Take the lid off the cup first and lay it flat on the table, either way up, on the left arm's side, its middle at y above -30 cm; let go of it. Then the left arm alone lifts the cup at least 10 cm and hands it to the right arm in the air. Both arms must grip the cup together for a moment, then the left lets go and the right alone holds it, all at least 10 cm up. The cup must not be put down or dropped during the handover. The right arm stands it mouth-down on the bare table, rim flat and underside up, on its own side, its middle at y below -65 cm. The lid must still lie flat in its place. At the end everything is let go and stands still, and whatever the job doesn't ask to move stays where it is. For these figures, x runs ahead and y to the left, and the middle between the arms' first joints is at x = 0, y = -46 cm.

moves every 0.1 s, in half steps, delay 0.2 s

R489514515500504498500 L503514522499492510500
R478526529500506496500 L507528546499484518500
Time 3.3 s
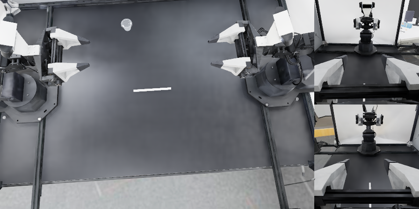C574 R535633325400496493493498600061 L456627321600498508508498400061

R465538546501508492500 L510534561498478524500
R459544553503508492500 L512528567498478524500
R461542551503508492500 L514520561497480522500
R461538549502506494500 L514520559497480520500
R459536549502504494500 L514520559495482520500
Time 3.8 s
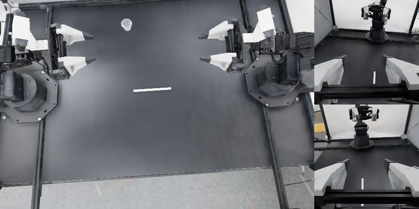C574 R528642335400503500500499600061 L457637332596516521522498402061

R455532553500504496500 L514520559495482520500
R466516536 L509508544497488512500
R466514536500502500500 L511508543497488512500
R461520541500502498500 L513510549495486516500
R455526553500504498500 L514518561493484520500
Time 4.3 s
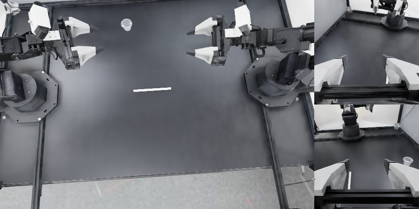C574 R521652344401510502502499600061 L459644342590532531533499406061

R466512540 L509508546497488512500
R466512538502502500500 L509506546497488512500
R461518543504500498500 L511510551495488514500
R455528555502500496500 L512516561493486518500
R466512540 L509506548495490512500
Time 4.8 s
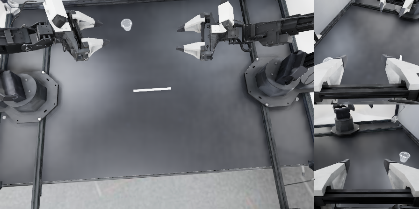C574 R514661353401515504504500600061 L461651353580546537542499409061

R466512540502500500500 L511506549495494512500
R459516543502500500500 L516510557495498512500
R453526553502500498500 L514518567489498515500
R466510540 L511506549490498507500
R466510540502500500500 L513506551490502507500
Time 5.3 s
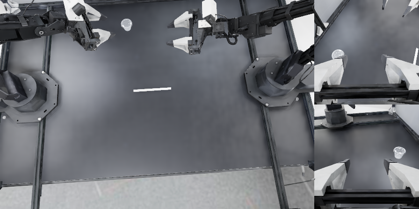C574 R506670363402521504505500600061 L462659364570561537545502411061

R461514543502498498500 L516514561493508510500
R455524553502498496500 L517520575491510515500
R466510540 L512508557493506508500
R465510542502498500500 L513508551495508508500
R459516547502498498500 L515510553497514512500
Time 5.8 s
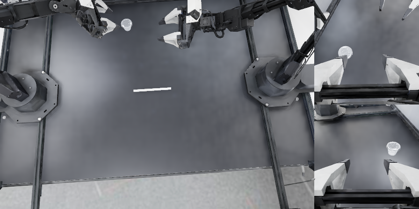C574 R499678372404526503504500600061 L464667376564572528540500409061

R455524555502498496500 L516518563495516516500
R467506542 L511504547497510510500
R465506542502498500500 L509506546499512510500
R459512547502498500500 L511512547499516512500
R461510545502498500500 L511510545501514512500
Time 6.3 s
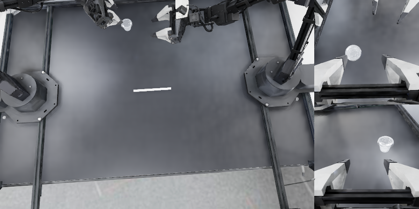C574 R493686381405531501502501600061 L465674385557581518532499405061

R470498536504498500500 L508518538503510508500
R478486525 L508520528502510504500
R481482519 L508520524502508502500
R483480517 L506512524504506502500
R485476513 L507500518504504500500
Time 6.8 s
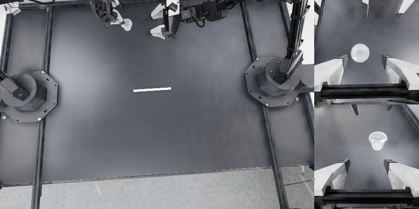C574 R488693387406535499500501600061 L466685390549586510523498403061

R487470511 L507494516506504498500
R488468507 L507492514506504498500
R490468507 L507490514506504498500
R491468509 L507490514504504498500
R490466505 L507488512506504496500
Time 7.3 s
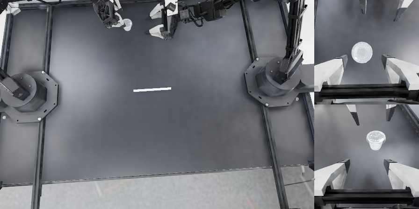C574 R487694388406535499500501600061 L466690391547588508520498402061

R490466505 L507490512506504496500
R490466507 L507486512504502496500
R490466505 L505482512
R492468505 L505476512504500496500
R490466507 L507474512506500496500
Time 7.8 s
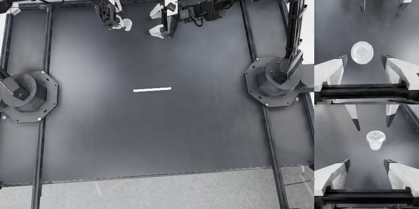C574 R487694388406535499500501600061 L466693391546589506517498402061

R490466505 L507472512506500494500
R490466507 L507472512506500494500
R492468505 L507472512506500494500
R490466507 L507472512506498496500
R490466507 L507472512506498496500
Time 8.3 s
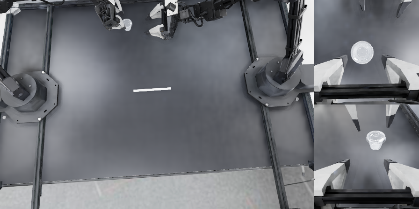C574 R487694388406535499500501600061 L466693391546589506517498401061

R490466507 L507472512506500494500
R492468505 L509472509506500494500
R490466507 L509472509504500494500
R492470505 L507472510504500494500
R492470506 L507472510506500494500
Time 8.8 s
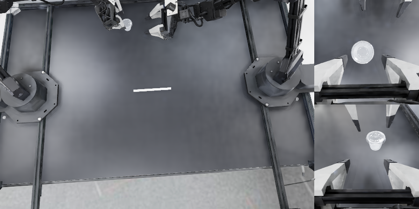C574 R487693388406535499500501600061 L466693391545589506517498401061

R492470505 L507474510506500494500
R492472505 L507472512506498494500
R492472505 L507474510504498496500
R492472505 L507474510504498496500
R494472506 L507472510504500496500
R494472502 L506472508506500494500
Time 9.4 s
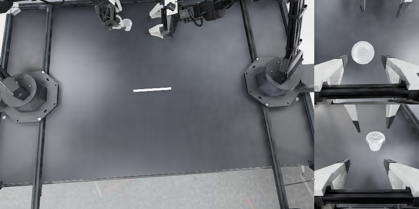C574 R487693388406535500500501600061 L465693391545589507517499401061

R494472502 L507472510506500494500
R494472502 L507472510506500494500
R494472502 L506474508504500494500
R494472502 L506474508504500494500
R496478502 L505474510504500496500
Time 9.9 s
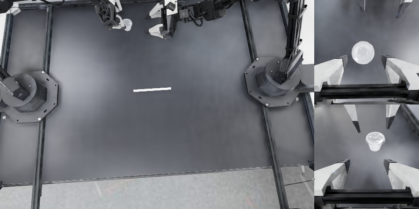C574 R487693389406534500500501600061 L466693391546589507517499401061

R496486502 L505474510506500496500
R496492500 L505474510506500496500
R498494500 L507474510504498494500
R498494498 L507474510504498494500
R500494500 L507474510504498494500
